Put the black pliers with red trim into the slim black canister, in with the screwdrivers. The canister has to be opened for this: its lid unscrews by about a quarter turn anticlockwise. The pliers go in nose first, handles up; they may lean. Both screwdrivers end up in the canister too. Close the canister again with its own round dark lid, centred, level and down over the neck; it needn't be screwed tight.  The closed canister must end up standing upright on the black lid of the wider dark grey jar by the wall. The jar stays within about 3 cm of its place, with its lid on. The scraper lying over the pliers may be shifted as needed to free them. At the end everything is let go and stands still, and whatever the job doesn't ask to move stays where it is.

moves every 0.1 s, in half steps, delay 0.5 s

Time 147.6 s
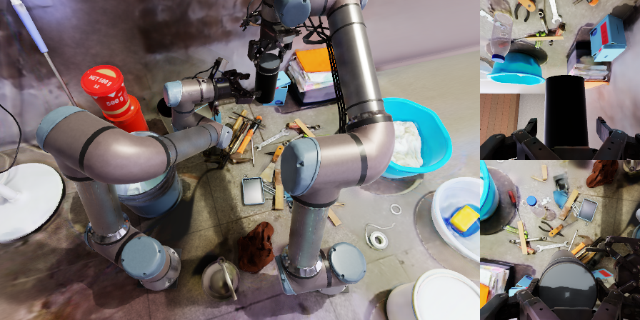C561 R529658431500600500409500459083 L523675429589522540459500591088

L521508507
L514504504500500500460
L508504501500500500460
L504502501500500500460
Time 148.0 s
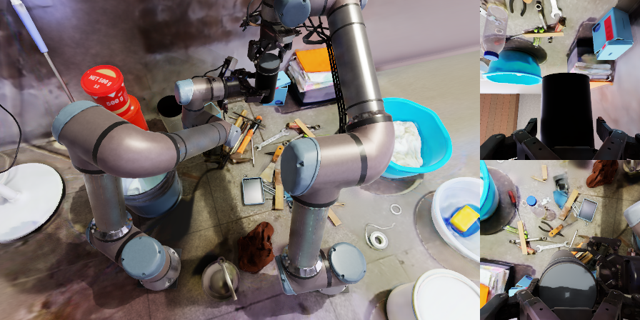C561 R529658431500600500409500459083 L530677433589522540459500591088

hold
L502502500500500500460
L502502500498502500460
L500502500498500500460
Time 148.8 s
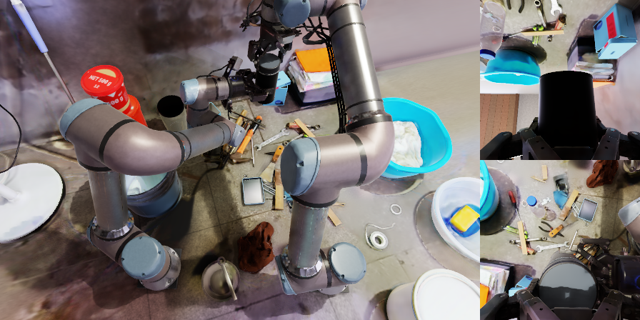C561 R529659432501600500409500459083 L533677434589522540459500591078

R498498500500408500490
R498498500500394500490
R498498500500386500490
R500498500500382500490
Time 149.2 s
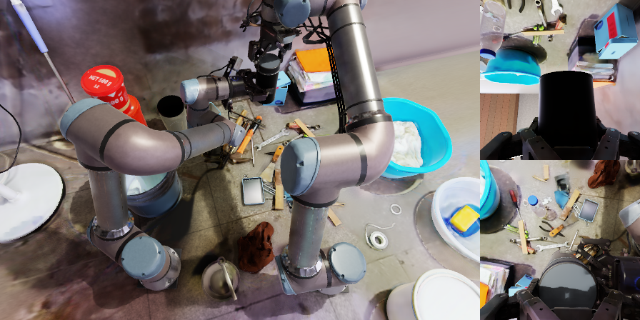C561 R529659432501600500410500456083 L533677434589522540459500591078

R500498500500382500490
R500498500500380500490
R500498500500382500490
R500498500500382500490
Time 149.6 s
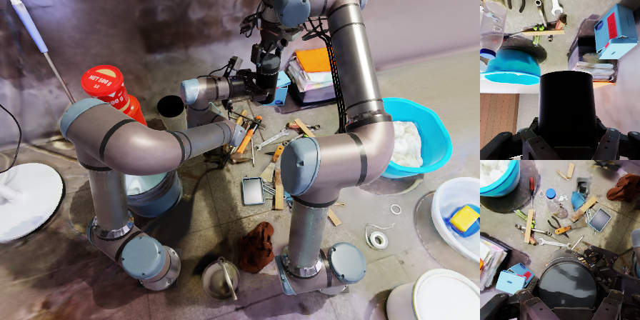C561 R529659432500600500430500428083 L533678434589522540459501591078

R500498498500394500490
R500496498500406500490
R500492498500426500490
R500486498502442500490
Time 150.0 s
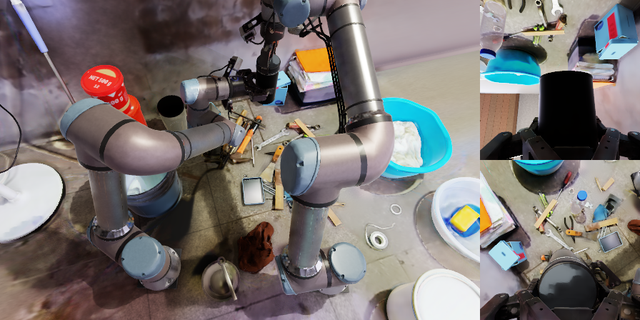C561 R529659432500600500473500404083 L533678434589523540459501591078

R500468500502458500490
R500452500502470500490
R500446500500480500490
R500448500500488500490
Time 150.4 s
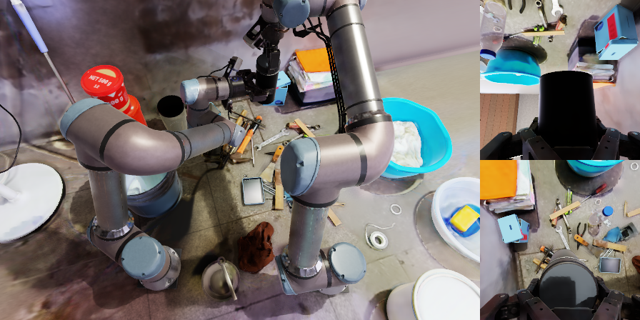C561 R529659432500600500517499402083 L533678434589523540459501591078

R500460500500494500490
R500474500
R500486500
R500492500
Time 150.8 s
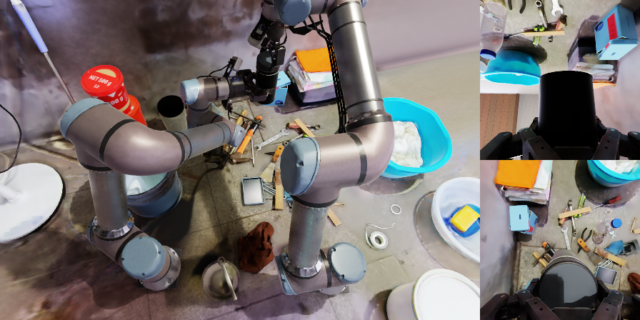C561 R529655432500600500538500407083 L533678434589523540459501591078

R500496500
hold
hold
hold
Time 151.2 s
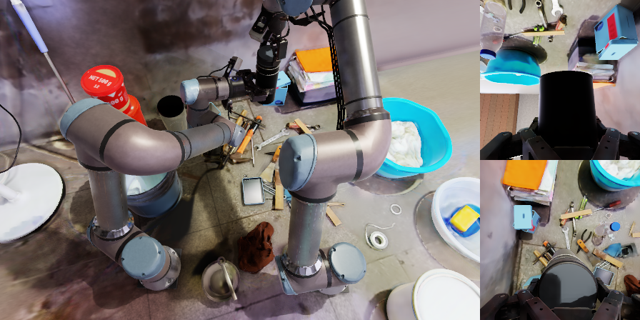C561 R529650432500600500540500408083 L533678434589523540459501591078

hold
hold
R509500491
R521500483
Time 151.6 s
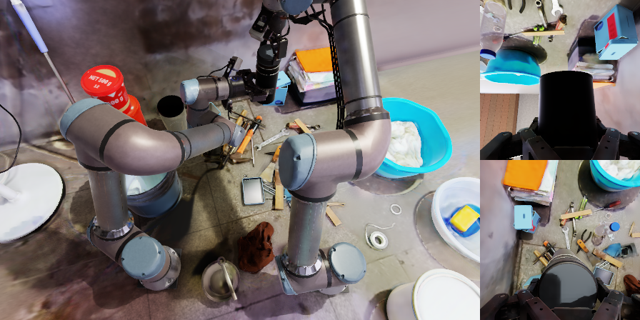C561 R529650432500600500540500408083 L533678434589523540459501591078

R553500460
R583496438
R615510411
R640522392
R652550382 L489498506500496500490
R657576379 L475498514500492500490
R655600378 L449494530500484500490
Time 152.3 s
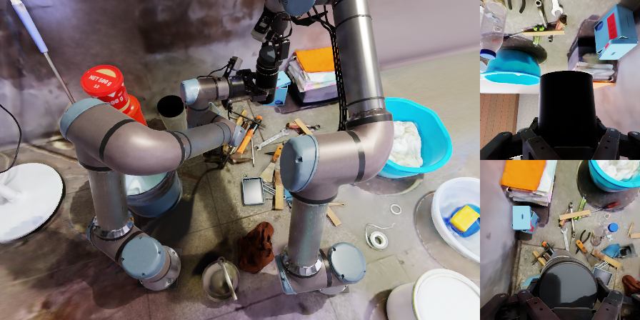C561 R533650429500600500540500409083 L533678434589523540459501591078

R652614380 L424494545500476502490
R650624382 L406492556500470502490
R648628383 L393492562500464502490
R648630383 L391492564500464502490
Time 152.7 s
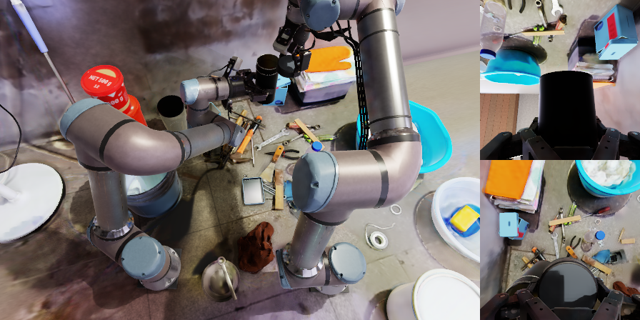C561 R547653419500600500540500409083 L533678434589523540459501591078

R646632385 L391492564500464500490
R646632385 L409494553500470500490
R646632385 L424494543500476500490
R641638388 L449498528500484500490
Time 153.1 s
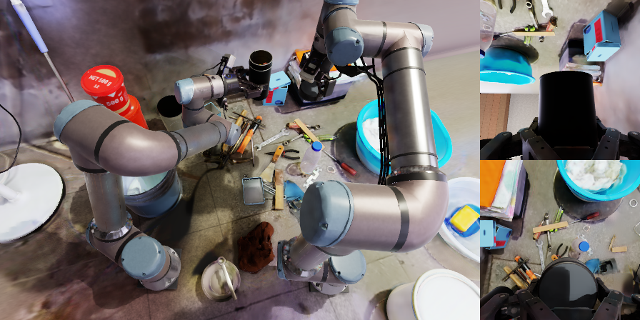C561 R568667403500600500540500409083 L523676439584523549450500586078

R637644390 L469500517500490500490
R625658400 L482500509500494500490
R614670408 L491502505
R595686424 L496502501
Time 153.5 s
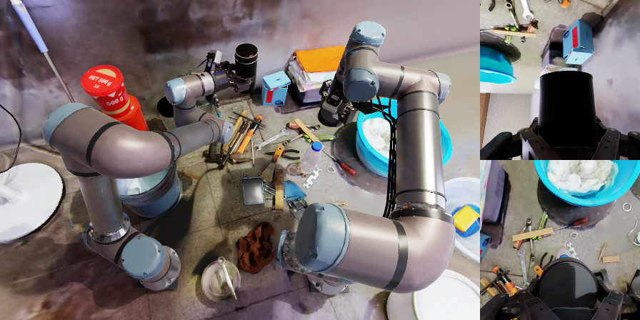C561 R586683389500600500540500409083 L511675447576523560438500579078

R579698435
R556708452
R536716467
R520718479
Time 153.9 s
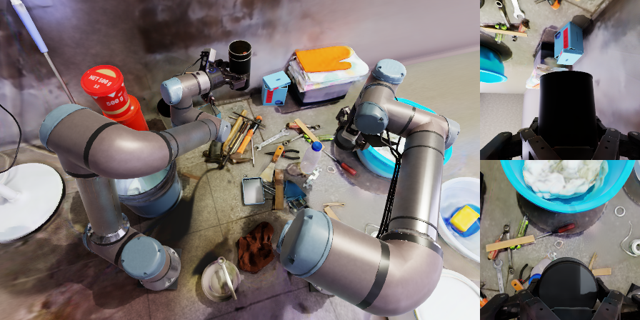C561 R603701377500600500540500409083 L508675449574523563435500576078

R508716485
R504696490
R499676492
R497640493
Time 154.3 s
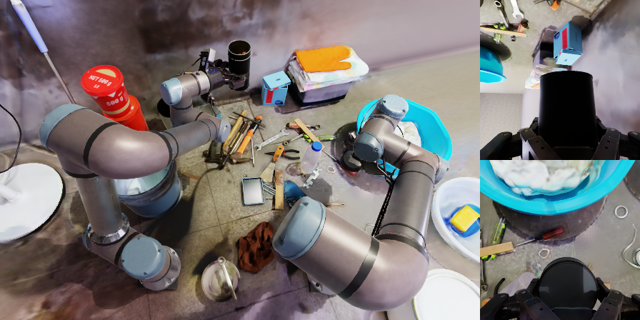C561 R612725370500600500540500409083 L507675449574523564435500576078

R497610495
R497582495
R498560498
R498540498
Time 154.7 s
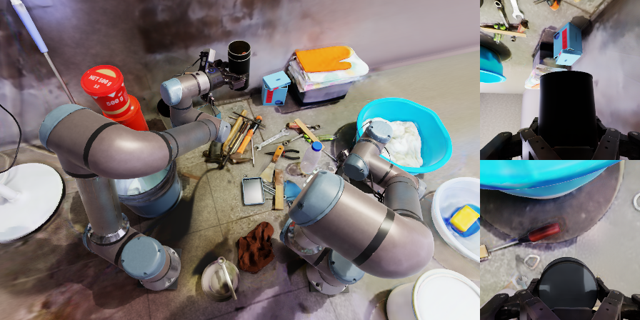C561 R613750369500600500540500409083 L507675449574523564434500576078

R498524498
R498514498
R500506498
R500504500
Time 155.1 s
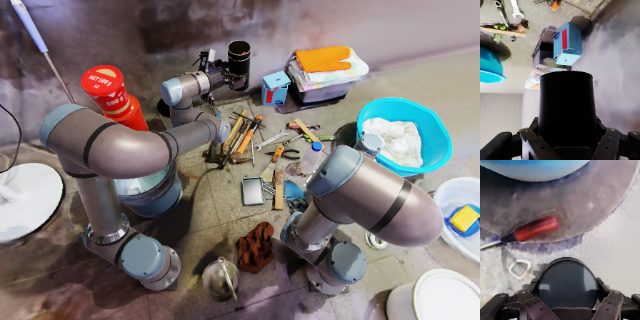C561 R613762368500600500540500409083 L507675449574523564434500576078

hold
hold
hold
R498500500500500500514
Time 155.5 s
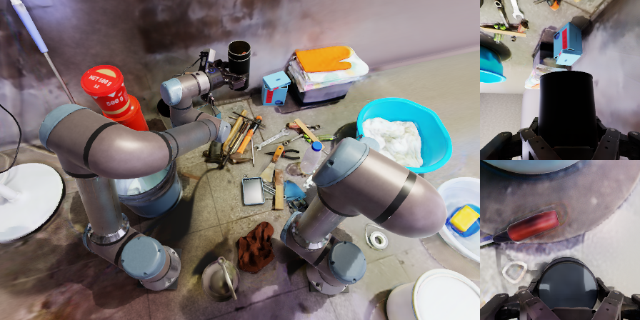C561 R613765368500600500540500409083 L507675449574523564435500576078

R500498500
hold
hold
R500484500
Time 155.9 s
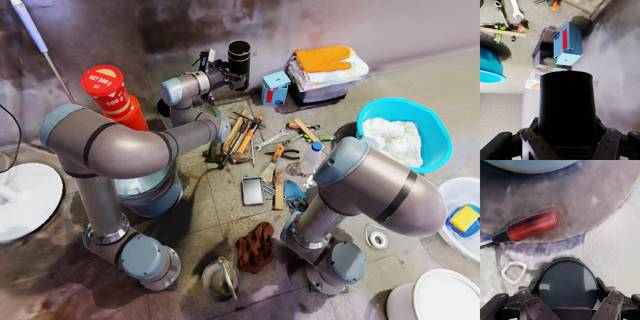C561 R613766368500600500540500409083 L507675449574523564435500576078

R500472500
R500432500
R500396500
R502352500
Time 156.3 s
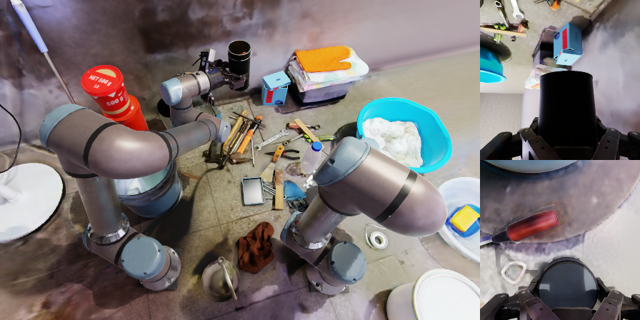C561 R613766368500600500540500409085 L507675449574523564435500576078

R500318500
R497296504
R493282505500502500500
R472284522500508500473
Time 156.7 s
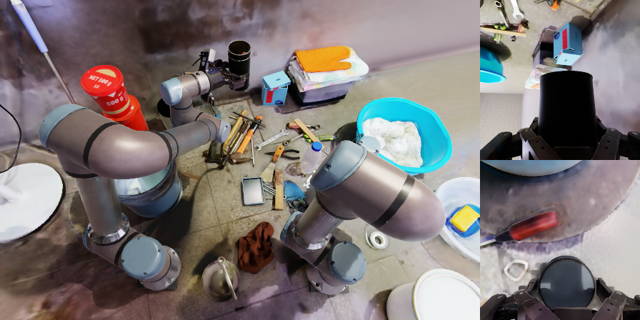C561 R613762368500600500540500409087 L507675449574523564435500576078

R452288537500514500473
R417318566500524500473
R389346590500534500490
R363390612500542500485
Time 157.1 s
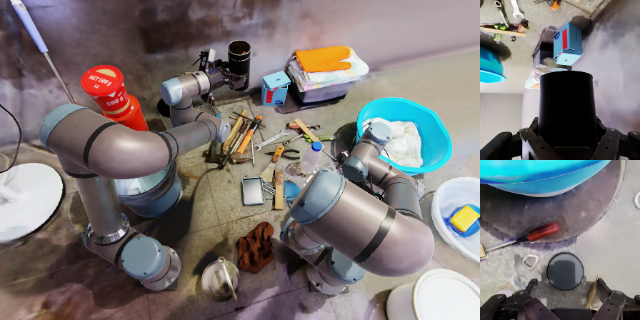C561 R613742369500600500540500409087 L507675449574523564435500576078

R346428628500546500500
R337462638500550500500
R330486643500550500500
R337528636500548500500
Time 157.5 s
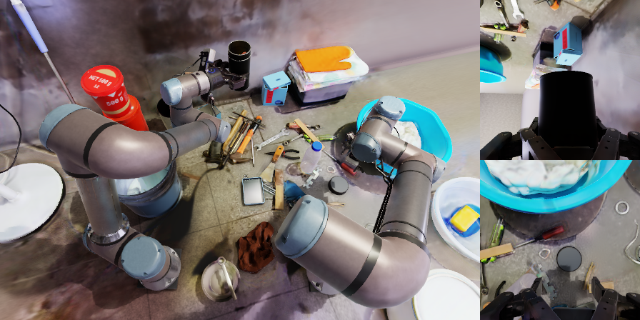C561 R606715374500600500534500406062 L507675449574523564435500576078

R346562630500546500500
R376614604500536500500
R404656580500528500500
R437682551500518500500
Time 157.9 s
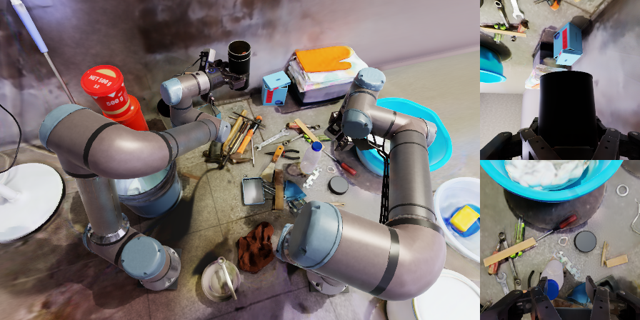C561 R591707388500600500517500402060 L507675449574523564435500576078

R463696529500510500500
R480682513
R491664505
R496626499
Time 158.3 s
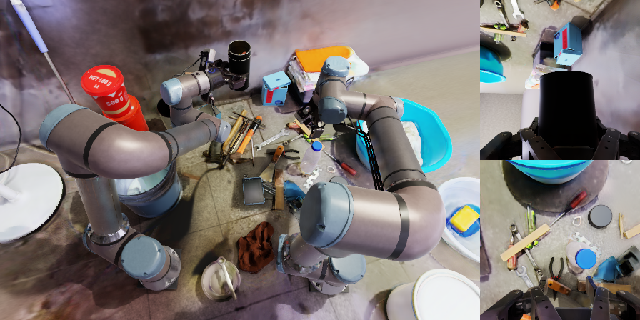C561 R571715405500600500497500400060 L507675449574523564435500576078

R498596498
R498562498
R498538498
R498520500
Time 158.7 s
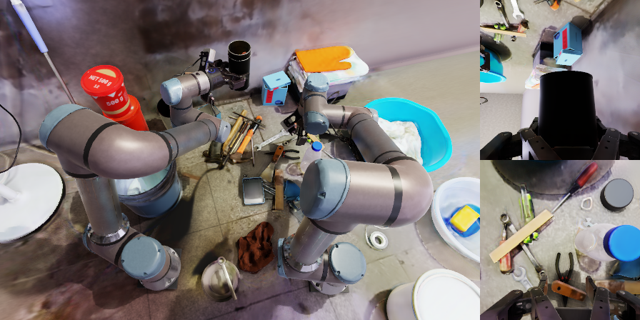C561 R567738408500600500493500400060 L507675449574523564435500576078

R498512500
R500506500
hold
hold
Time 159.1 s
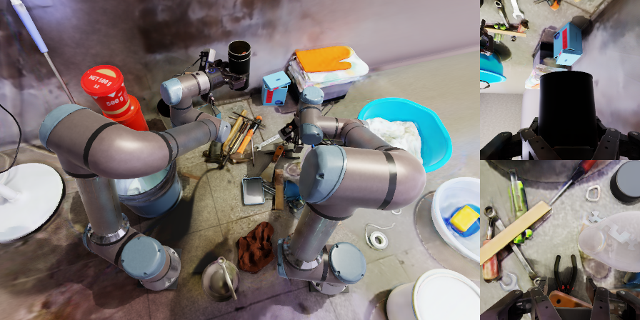C561 R567748408500600500492500400060 L507675449574523564435500576078

hold
R500496500
R500496500
R500496500
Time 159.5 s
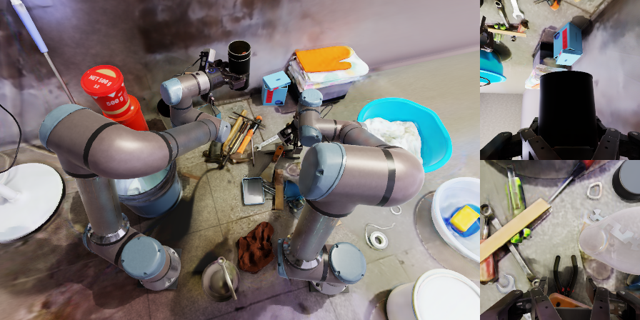C561 R567750408500600500492500400060 L507675449574523564435500576078

R500496502
R500496502
hold
hold
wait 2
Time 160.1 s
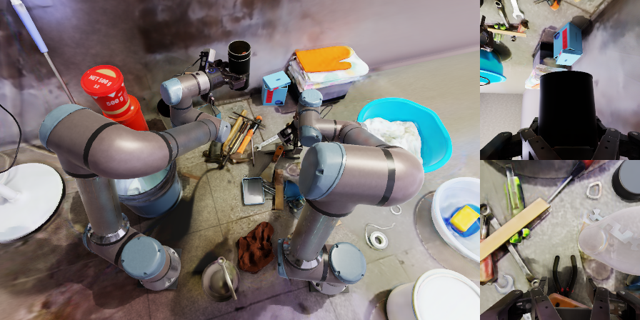C561 R567750408500600500493500400060 L507675449574523564435500576078

hold
R504514499
R508526499
R515552496
R523576495
R521580495
R517578495
R511566496
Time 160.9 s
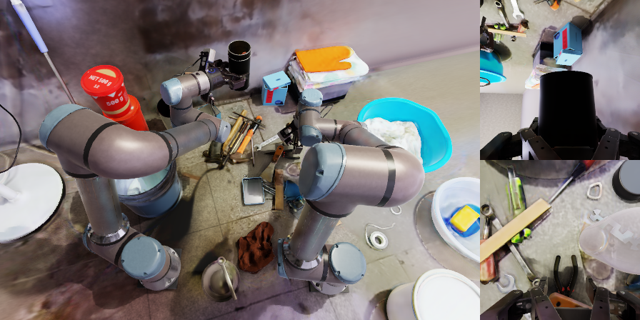C561 R567750408500600501493501400060 L507675449574523564435500576078

R507554495
R505538497
R503526496
R503516496498500500460
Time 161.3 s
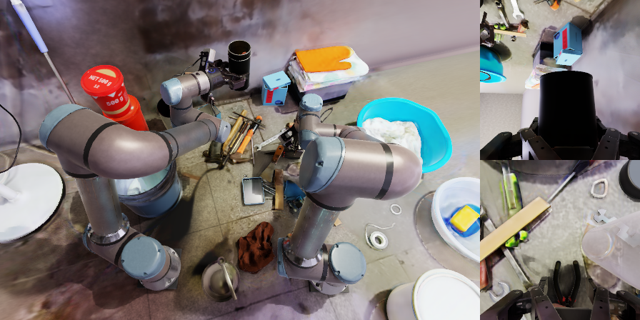C561 R569758408500600501493501400060 L507675449574523564435500576078

R500510498498500500460
R500506498498500500460
R500504498
R500502498500500500460
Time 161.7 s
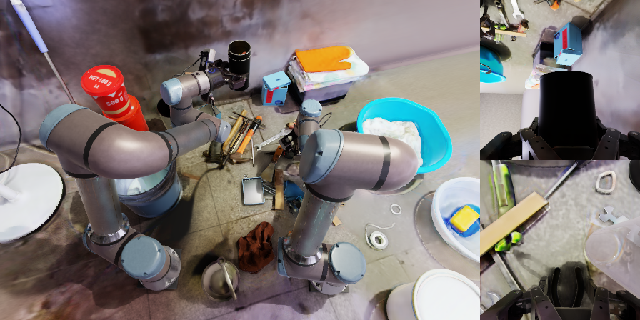C561 R570763408500600501493501400060 L507675449574523564435500576078

R500502498500500500460
R500502498500500500460
hold
hold
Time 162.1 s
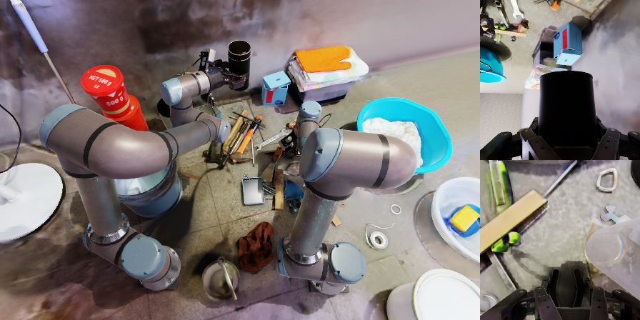C561 R570764408500600500493500400053 L507675449574523564435500576078

hold
R501496496499500494490
R503490494498500486490
R503468494496500471490
R505448495497500457490
R504434499496500449490
R504426501496500445490
R504430501498498447490
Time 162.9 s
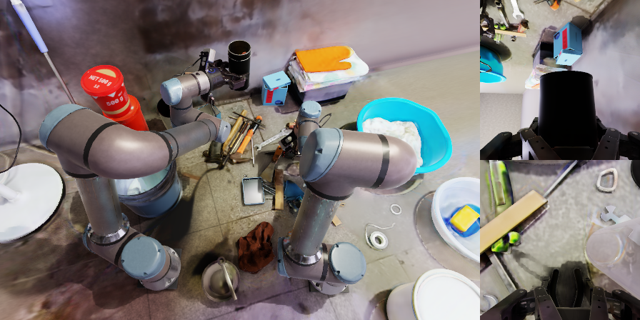C561 R570764408501600500493501400053 L507675449574523564435500576078

R504434503498498451490
R504434503498498449490
R504434503498500447490
R504440501498500449490
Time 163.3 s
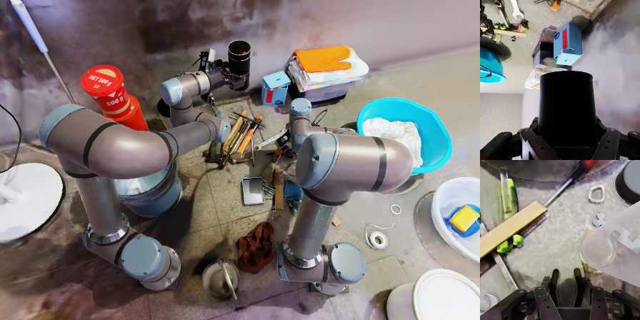C561 R570759407519598498493499400053 L507675449574523564435500576078

R504444501498500451490
R504442501498500447490
R504440501497500443490
R502436500497500443490
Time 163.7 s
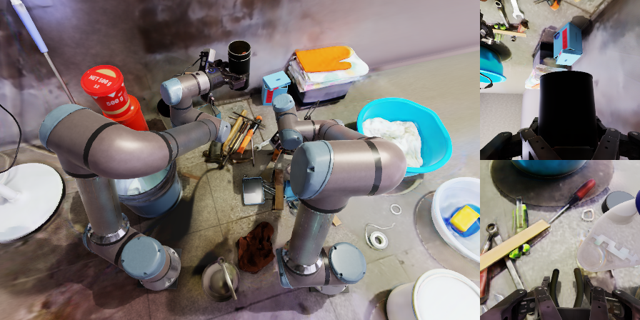C561 R571752407537593497493500400053 L507675449574523564435500576078

R502434500496500445490
R499410494498498475490
R498388488501498506490
R494354475504502537490
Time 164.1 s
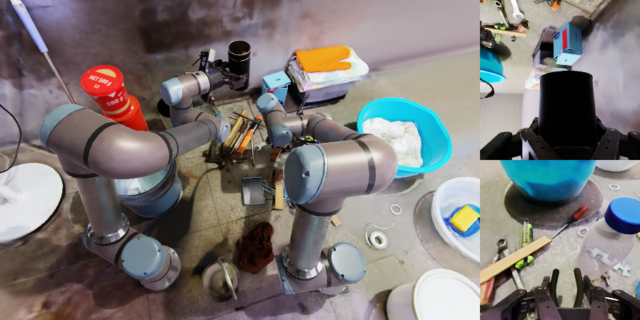C561 R571744407558581496493500400053 L507675449574523564435500576078

R489322466507508560490
R481304454509524562490
R472292447509536556490
R461286439510554542490 L507500495509502505490
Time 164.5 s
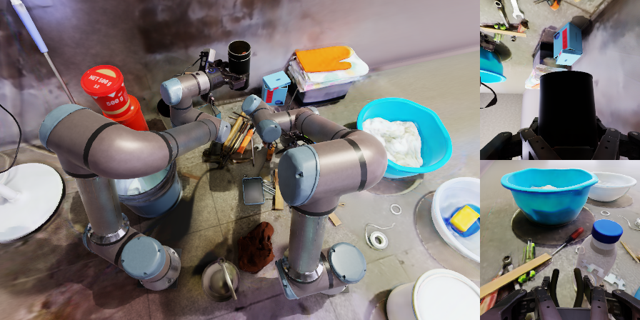C561 R572736406572570494493499400053 L507675449574523564435500576078

R454284434508568528490 L516500490517506511490
R446284429505580517490 L536502477539512524490
R443284426503588509490 L554504464557518537490
R441286424502594502490 L570506454573522548490
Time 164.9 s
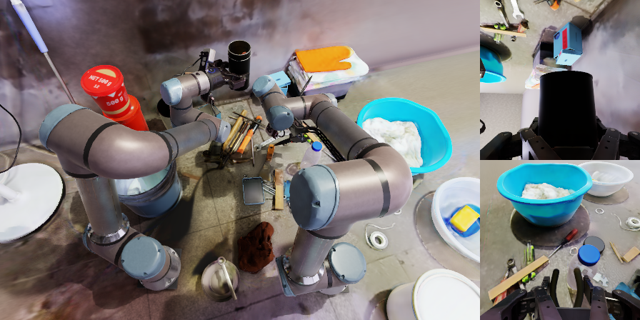C561 R570715402554584493487500401053 L507675449574523564435500576078

R439286424500596500490 L579506448585526554490
R439296426500594498490 L586506443592528559490
R440302428500590498490 L588506441596528560490
R447328435498580498490 L586508443592526557490
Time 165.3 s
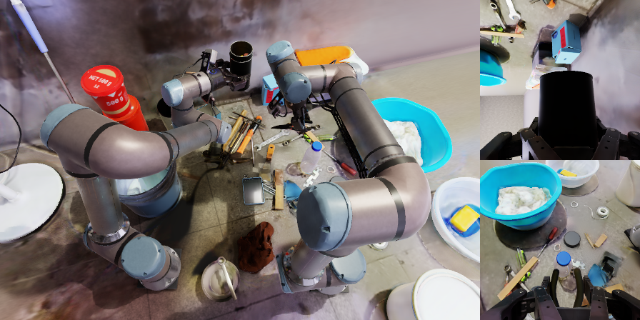C561 R564690395540590482460500409053 L510675447574521564437488577078

R454350444498570500490 L579508446587526554490
R464386456498554500490 L565506458568520543490
R473414467500540500490 L550506467553516535490
R483444479500526500490 L534504479535510524490
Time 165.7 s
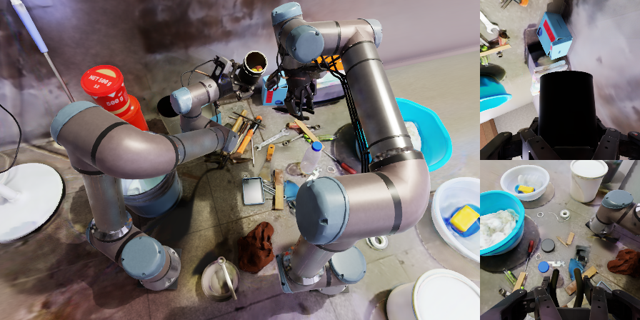C561 R557664387530590469427500431053 L520675441577516562453448572078

R490468486500516500490 L520504487520506513490
R495482493500508500490 L511504494511504508490
R499492496 L505502497506502503490
R498496498
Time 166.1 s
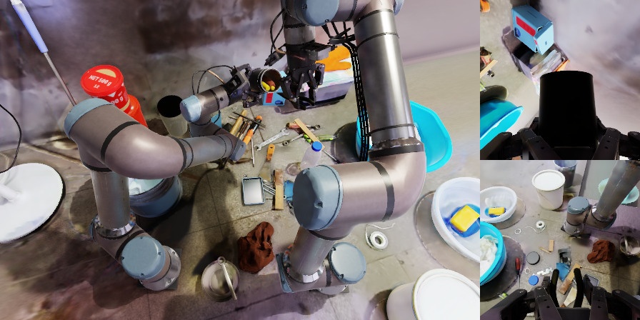C561 R552647380520590461411500453053 L529676435580512559474419553078

hold
hold
hold
hold
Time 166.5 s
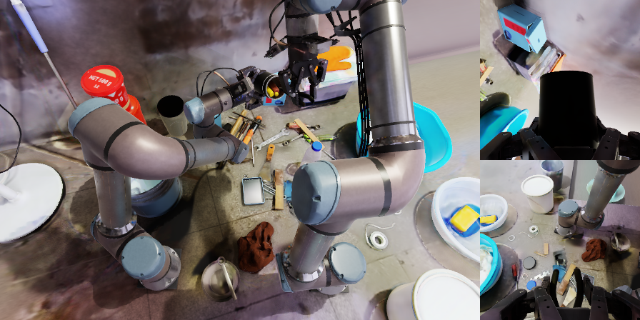C561 R551644379518590460409500459053 L531676433581511558480414546078

R496506512
R490514523
R481526546
R472538564
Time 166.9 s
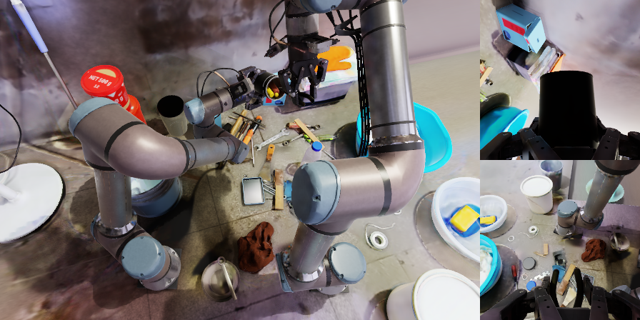C561 R550643379518590460409500459053 L531676433581511557480413545078

R465548580
R461554591
R459558595
R458560599
R461556593
R462554587
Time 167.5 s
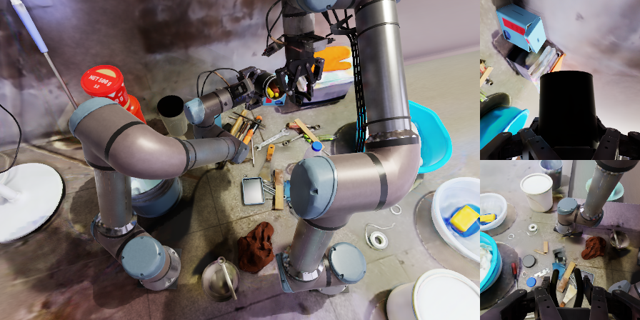C561 R549646383518590460409500460053 L531676433581511557480413545078

R466548576
R469542568
R475536555
R479530545
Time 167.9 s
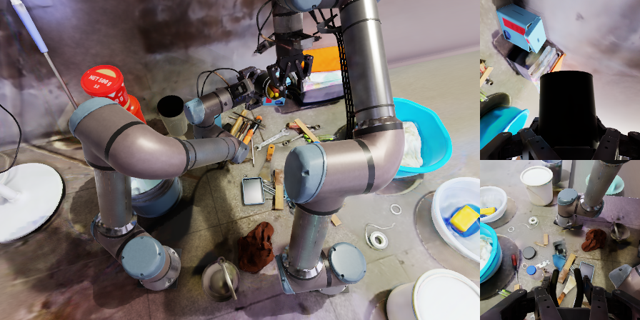C561 R544652394518590460409500460053 L531676433581511557480413545078

R485520532
R491514521
R494508511
R497504506
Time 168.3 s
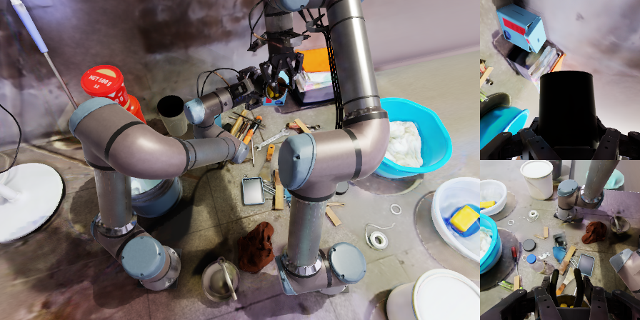C561 R540658404518590460409500460053 L531676433581511557480413546078

R497502504
hold
hold
hold
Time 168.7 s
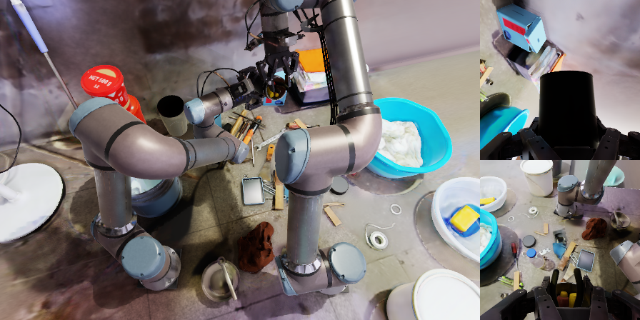C561 R538661408518590460409500460053 L531676433581511557480413546078

hold
hold
hold
R500500500500500500519
R500500500500500500519
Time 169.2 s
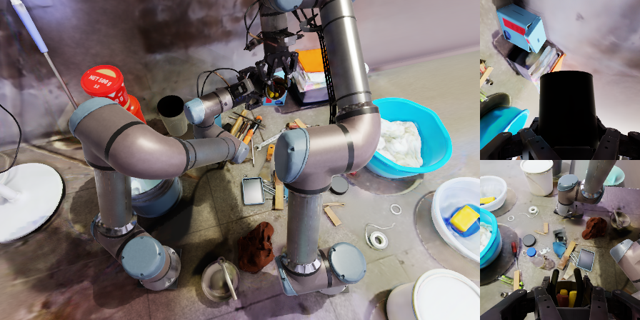C561 R538661409518590460409500459053 L531676433581511557480413546078

R500500500500500500519
R500500500500500500519
R500500500500500500518
hold
R506492489
R510486477
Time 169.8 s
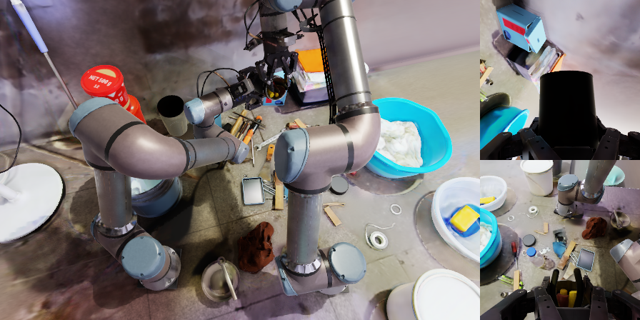C561 R538661409518590460409500459053 L531676433581511557480413545078

R526474449500504498515
R542460424502510498515
R577482411507538493515
R605508401514566490515
